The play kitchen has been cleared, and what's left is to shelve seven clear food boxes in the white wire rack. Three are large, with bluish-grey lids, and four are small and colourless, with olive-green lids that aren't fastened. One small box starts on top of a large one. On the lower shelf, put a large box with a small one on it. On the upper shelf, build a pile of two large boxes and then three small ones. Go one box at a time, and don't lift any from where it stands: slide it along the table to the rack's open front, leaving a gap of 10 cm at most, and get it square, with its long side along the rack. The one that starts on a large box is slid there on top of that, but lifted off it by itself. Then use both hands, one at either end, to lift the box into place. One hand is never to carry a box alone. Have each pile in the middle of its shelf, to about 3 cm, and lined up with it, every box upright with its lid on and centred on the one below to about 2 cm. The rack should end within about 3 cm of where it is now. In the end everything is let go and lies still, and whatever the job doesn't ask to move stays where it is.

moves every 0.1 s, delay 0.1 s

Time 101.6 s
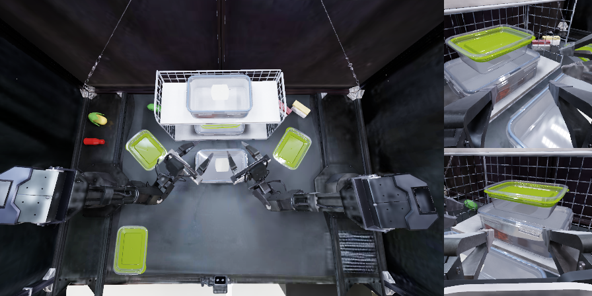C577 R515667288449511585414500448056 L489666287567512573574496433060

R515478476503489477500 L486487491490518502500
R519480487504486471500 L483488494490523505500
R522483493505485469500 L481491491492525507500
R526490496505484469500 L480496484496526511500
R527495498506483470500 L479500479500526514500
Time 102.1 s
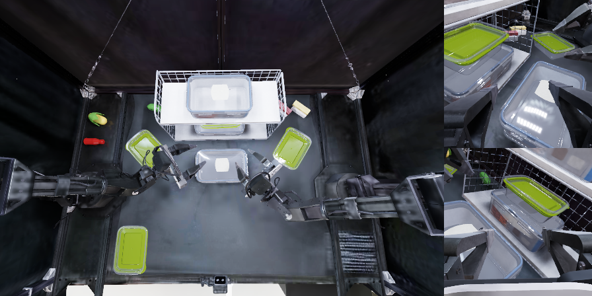C577 R522659277441529576435540435056 L484659279586525545549489413060

R527501499507482471500 L478507479505525519500
R526505499507481471500 L477511482510523521500
R523509499507481472500 L477514490515520524500
R521511499507481474500 L479514497519517525500
R517513499506482476500 L483513505524515525500
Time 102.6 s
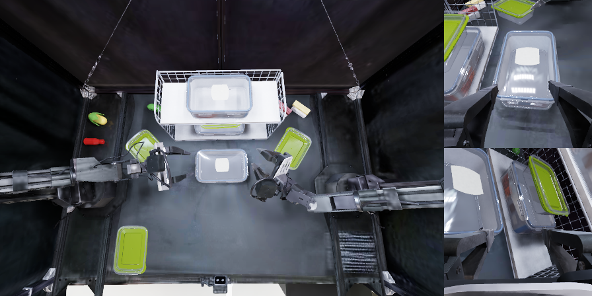C577 R533660277439548563483570430056 L476662272586547518515510402060

R513513498506483478500 L488509509527514524500
R506511498505484481500 L487511514527512525500
R500509497504484483500 L487513515527512527500
R495508497503485485500 L497508508527514524500
R490507497503485487500 L507503501525516520500
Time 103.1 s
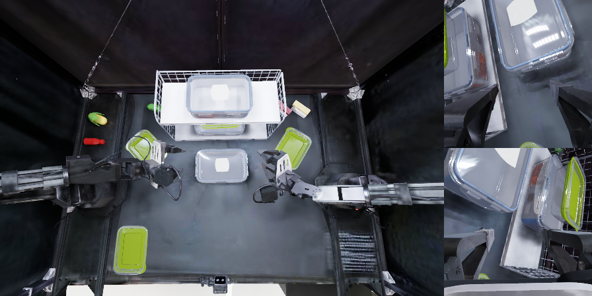C577 R537664277442561554524576439056 L469667276569568524486546412060

R486506498503487489500 L513500498525516517500
R484507498502488490500 L515499498525515515500
R483505498501490493500 L515499498523512512500
R484503499501492494500 L516499496520510509500
R486501499500494497500 L513498496514507506500
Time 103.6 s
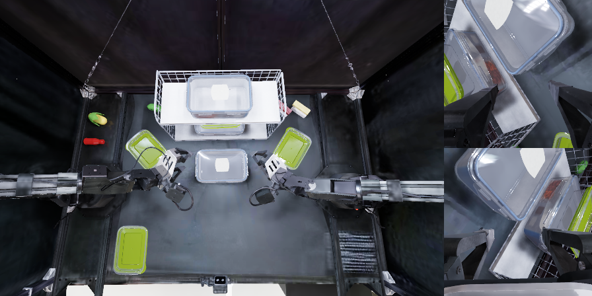C577 R533667277444569546551572453056 L474668275556573539451567445060

R488501498499496498500 L511499496509505504500
R491500498 L506499498504502501500
R494499498 L503500499
R495499498 L502499499
R496499499
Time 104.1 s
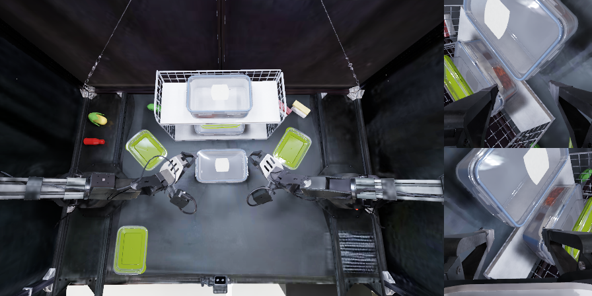C577 R530668277445571543556570456056 L477667274556571544445571456060

R496499499
R495499499
R495499498
R496499499
R496498499
R496498499
R496498499
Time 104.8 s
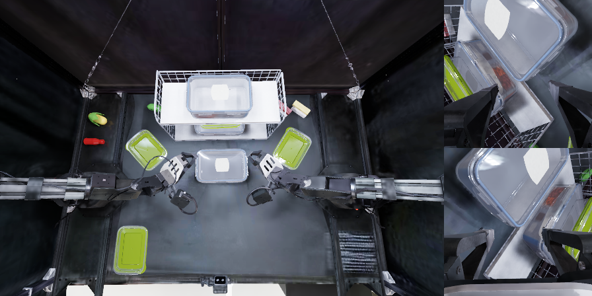C577 R530668277445571543556570456056 L477667274556571544445571455060

R496499499
R497504499 L499506500
R499510499 L498511500500500501500
R498519499 L499520501
R499527498 L499527503501500502500
R493523497 L505524503
R488517497501499499500 L509518503502501501500
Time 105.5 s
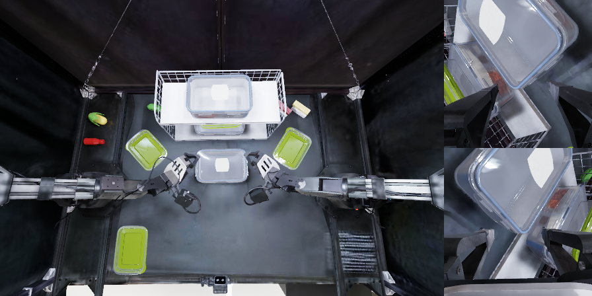C577 R528673277444571543554571454056 L479673274556570544447571454060

R485508496 L512509503
R482500496 L514502503
R483497495 L512498502
R486497495499499501500 L509498501
R488497493499498502500 L508496501
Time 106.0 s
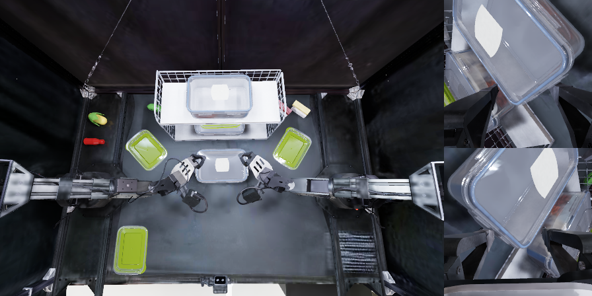C577 R524676278445571544555571455056 L484676274556570544446571455060

R487494491499497503500 L509494499500501498500
R486492490499497504500 L510492498500502497500
R485492489499496504500 L511491497500502496500
R484491488499496504500 L511491497500502496500
R484491488498496504500 L512490497500502496500
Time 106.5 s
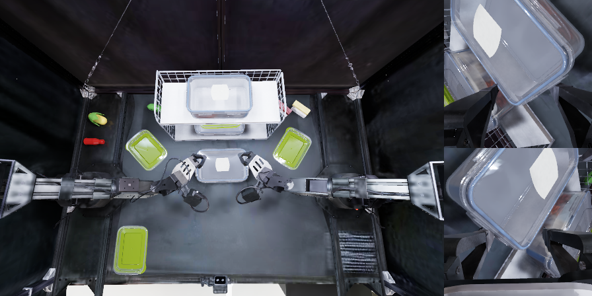C577 R524676278445571545555571455056 L484676275555571545446571455060

R484491487498496504500 L512490496500503496500
R484491487498496504500 L511491496500503497500
R484491487498496504500 L511491496500503497500
R484491487498496504500 L511491496500503497500
R484491487498496504500 L512490496500503496500
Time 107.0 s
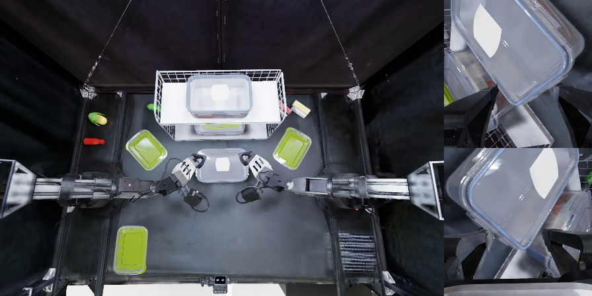C577 R524676278445571545555571455056 L484676275555571545446571455060

R484491486499496504500 L511491497500503497500
R484490487499496505500 L511491496500503497500
R483490486498496505500 L511490496500502496500
R484491486498495504500 L511490497500502496500
R484491486498495504500 L511491496500502497500
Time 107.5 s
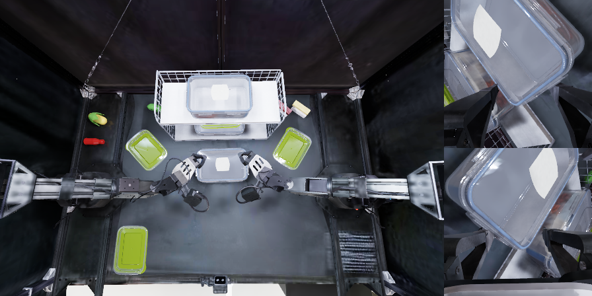C577 R524676279445571545554571455057 L484676275555571545446571455060

R484485485498495504500 L512483497500503495500
R484479484498495505500 L513476496500503494500
R483464484498495506500 L514461496500503494500
R482449485498495507500 L513447497500503494500
R482432487498496508500 L512432496499501493500
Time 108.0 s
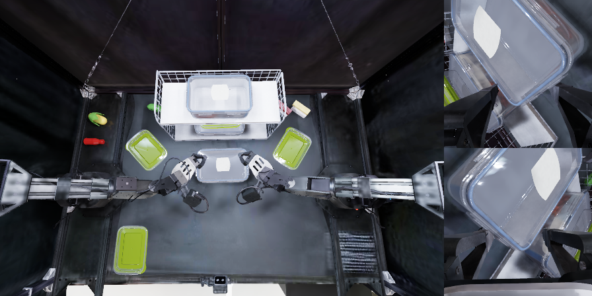C577 R524673278446572544557569456057 L484673274555571544444571457060

R482423489498497509500 L511422495499500492500
R482416489497498509500 L510417495498500492500
R483414489497497509500 L510415493498501493500
R484413489497497509500 L510415494498501493500
R484414488497497508500 L509415494499500493500
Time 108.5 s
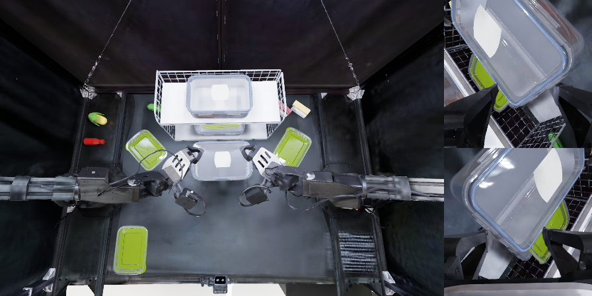C577 R523647278446572543558569457057 L484646275554571545444570456060

R484415489498497508500 L508417495499501493500
R484416488497496508500 L508417494499501493500
R483420492497496508500 L508421501499501493500
R483424497498496508500 L508426507500501494500
R482436508498496507500 L509437520500501494500
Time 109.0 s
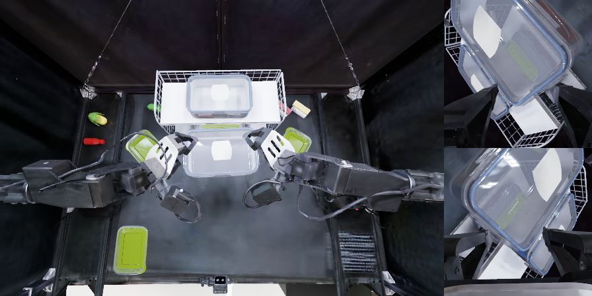C577 R522617281445572543558569457057 L483617276553571546446570454060

R481449516497496507500 L509449528500502495500
R481466527497496507500 L510466540499502495500
R480477533497495507500 L512478545499503494500
R478487536497495507500 L512487550499502494500
R477489538497495507500 L513490551500502494500
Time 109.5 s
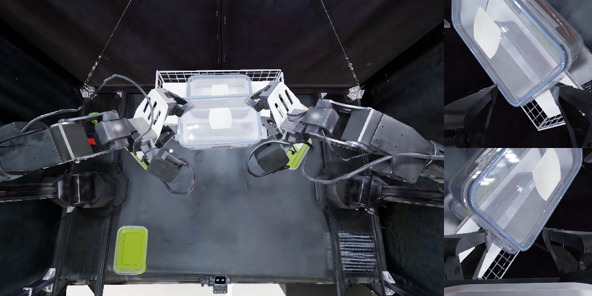C577 R522603298445572543558570458057 L483602293554571545446570454060

R475492534497494508500 L514492547500503494500
R474493530497494508500 L516494542500504493500
R474496519497494508500 L516497532500504493500
R473499510497494508500 L516499524500503493500
R473504497497494508500 L517504510500504494500
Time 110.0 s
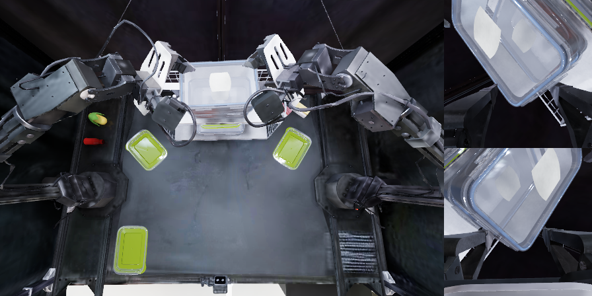C577 R521604321445572542558570457057 L483604316554571545446571454060

R473508489497494507500 L516508502499504495500
R475509483497494506500 L514509496499503495500
R477510480497494505500 L513510492499503496500
R479506479497495505500 L511507492500503496500
R481501479498495505500 L510502492500502496500
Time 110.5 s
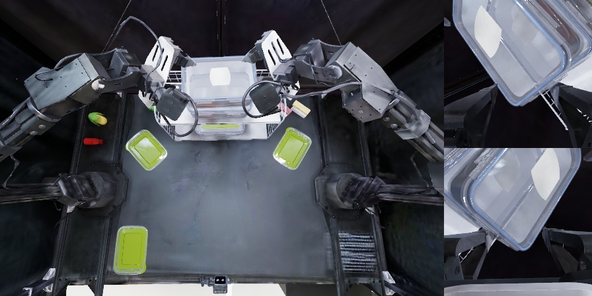C577 R522609326444571543557570457057 L483608321554570546447571454060

R480497478498495506500 L509498491500502496500
R480497478498495505500 L510496491500503496500
R480497478497495505500 L510496490500503496500
R480496478497495505500 L510496490500503496500
R480496478497495505500 L510496490500503496500
R480497478497495505500 L510496490500503496500
R480497478497495505500 L510496490500503496500
R481496478497495505500 L510496490500503496500
R481497478497495505500 L510496490500503496500
R480496478497495505500 L510495490500503496500
R480496478497495505500 L510496490500503496500
R480496478497495505500 L510496490500503496500
R482496479497495505500 L507497492500502497500
R485496480497496504500 L504498494500502498500
R493495485498497503500 L497497497500501498500
R501494490498498503500 L490497501501500499500
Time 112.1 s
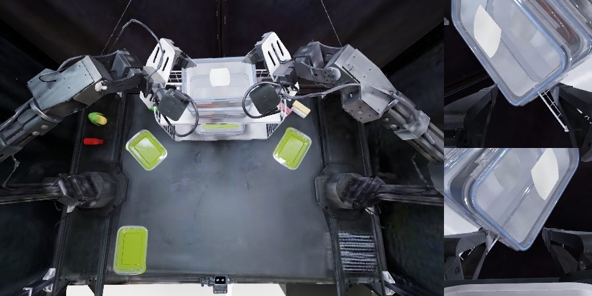C577 R522609326444571543556571457057 L482609321554570546447571454060

R511492489498498502500 L478496501503499499500
R521490490499499500500 L467497502505498500500
R526484480499499498500 L451498506513496500500
R525479469499499496500 L440503508520494500500
R517478456499498494500 L433508510529494501500
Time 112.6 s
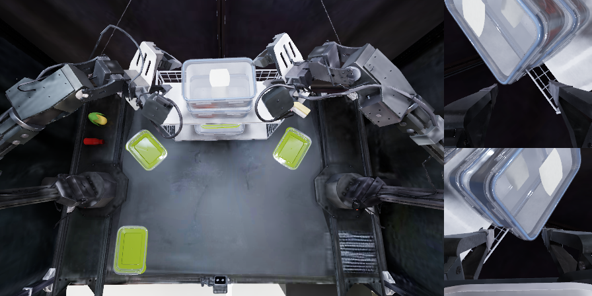C577 R528606321445573540558569456056 L471609322553565554448575459060

R509479449499497493500 L431513513534495502500
R492486448499497492500 L436524513534501505500
R479496451499497491500 L441532513533505508500
R461507455501497491500 L440549515524504516500
R448516458502497492500 L438562515516502522500
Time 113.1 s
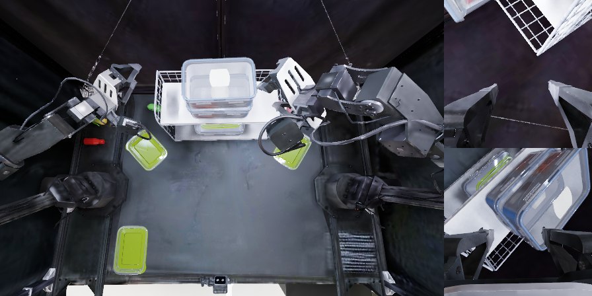C577 R530602304454580538567560455056 L446615327550537579447585494060

R439522462503496496500 L463553507512509515500
R436525465503496499500 L491538497510519507500
R434528469504497501500 L503538490502522505500
R434530470504497503500 L500547488495520507500
R434532470503497505500 L494553486490517509500
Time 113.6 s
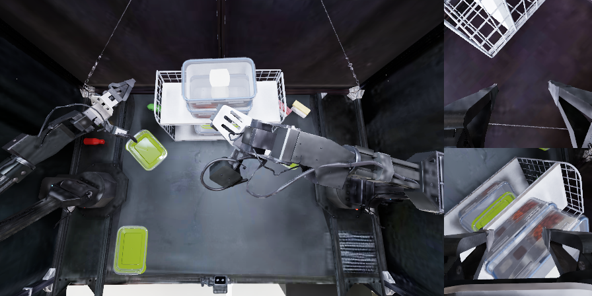C577 R502615288460582540573555460056 L433633330559529575435572523060

R436534471503496506500 L492551485487516508500
R437536473503496507500 L491547484484515507500
R438537474503496509500 L490543483483515506500
R439539476502496510500 L489540480481515506500
R440539477502496511500 L489537478480516505500
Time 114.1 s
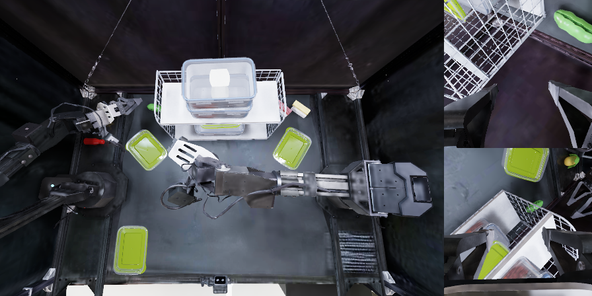C577 R478633279454578542571561464056 L430651325570547554433569526060

R442541482501496513500 L486535474478516505500
R443543484500496514500 L484533471476516505500
R448540491499496514500 L482529470476515506500
R453536496498496513500 L481524470477515506500
R461529500498497513500 L482519473480513505500
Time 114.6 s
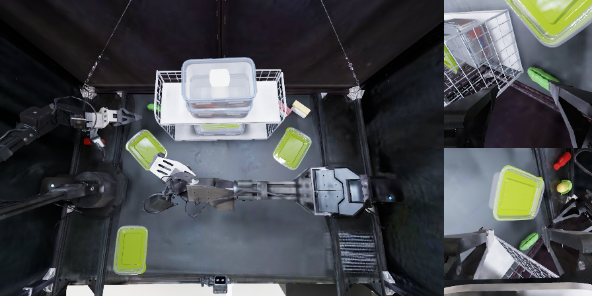C577 R453659274441570541562572468056 L424666313573567514432571518060

R467523504498498512500 L482515476482511505500
R476511507498499510500 L487509482487508504500
R482502506498500508500 L490506486490506502500
R488493502499500506500 L494504492494503501500
R493488499499500505500 L497502495497501500500
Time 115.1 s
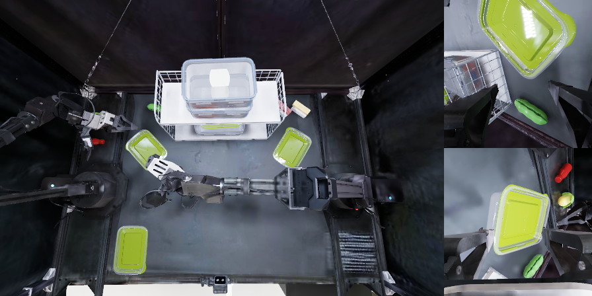C577 R443673276434564538556576467056 L419671306568572490429569515060

R495484498499500504500 L499501498
R496484498499499504500 L500500498
R496484498499500504500 L499500498
R496484498500500504500
R497485498500500503500 L500500498
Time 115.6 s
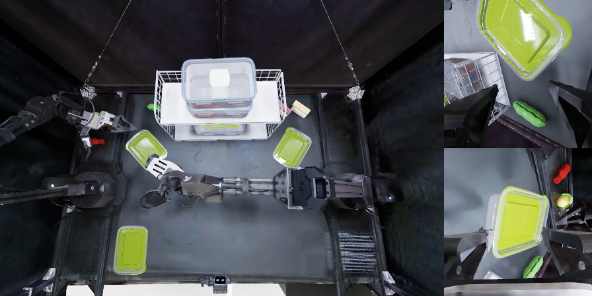C577 R442673276433563538554577467056 L418671305568573488429569514060

R497485498499499503500 L500501498
R497486498499499503500
R497486498499500503500
R497485499499500503500
R497484499499500503500 L500501497
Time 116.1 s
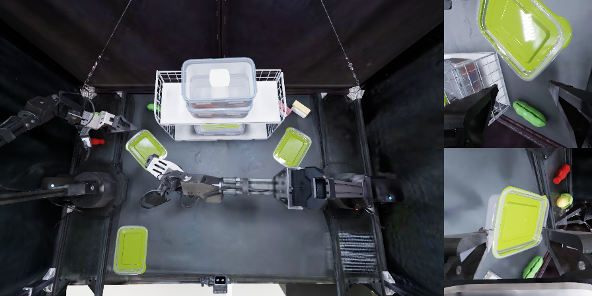C577 R442673276433563538554577467056 L418671305568573488429569514060

R497485499500500503500 L500501498
R497484499500500504500 L500500497
R497484499499500504500 L500500497
R497486498499500503500
R497485498499500503500 L500500498
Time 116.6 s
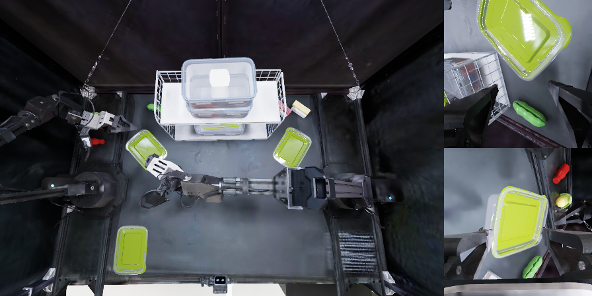C577 R442673276432563538554578467056 L418671305568573488429569514060

R498486498 L500500498
R497485498 L500500498
R497484498500499503500 L500501498
R497485498500499503500 L500501498
R497485498499500503500 L501501498
R497485498499500503500
R497485498499500503500 L501501498
R497485498500500503500 L500501497
R497490499 L501506496
R496495498 L501510496
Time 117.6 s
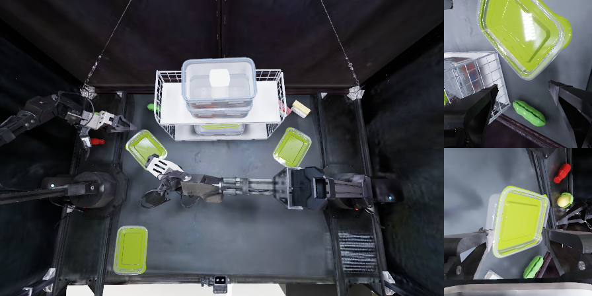C577 R442673276433563538554577467056 L418671305568572488429569514060

R495504498 L502518494
R495510500499499502500 L503525493499501500500
R493508502 L505525491
R490501503 L506521490
R489492507500500503500 L508511489
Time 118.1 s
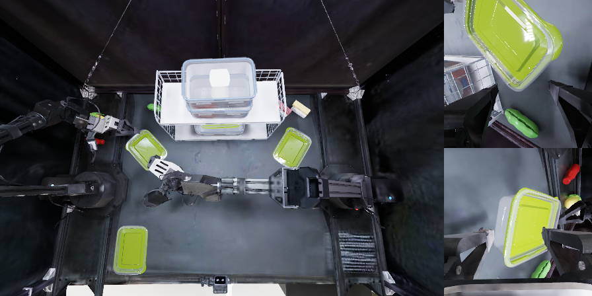C577 R441681277433564538555577468056 L418679304568572488429569513060

R488486508500500503500 L509504488
R488483508500500503500 L510500488
R489482509499500504500 L509499489
R491482509499501504500 L508500489
R492482511500501504500 L507500489499501501500
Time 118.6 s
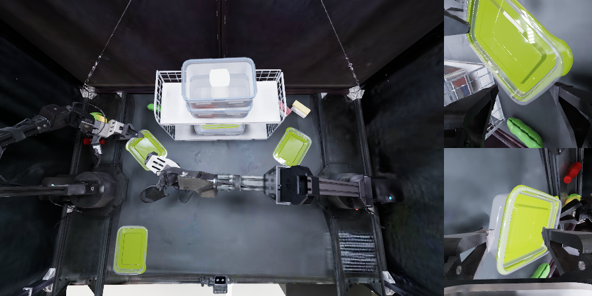C577 R438682280433564538555577468056 L421681301568572488429569513060

R495481514500501504500 L506500490499502500500
R497479520501502504500 L507500488498503500500
R498478525501503505500 L508501485497504499500
R499477531502504505500 L508501484497504499500
R499477533502504505500 L509501484496504499500
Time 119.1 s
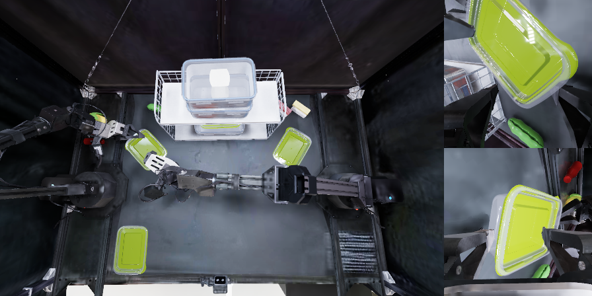C577 R437682281433564538555577468056 L422681301568573489428569513060

R499476534502504505500 L509501483496505499500
R500477533501504505500 L509501483496505499500
R500477532501504505500 L509501483496504499500
R500476532502504505500 L509501483496504499500
R500476532502504505500 L509501483496505499500
R500477533501504505500 L509501483496505499500
R500477533501504505500 L509501483496504499500
R500477532502504505500 L509501483496505499500
R500476533502504505500 L509501484496504499500
R503471530501504505500 L512501480496505499500
R505466526501505505500 L515501478496505499500
R516467517500505504500 L522502469496503498500
R525468510499506503500 L529502462496501498500
R535469503499506503500 L537502456495500498500
R542470499499506502500 L543501453496499498500
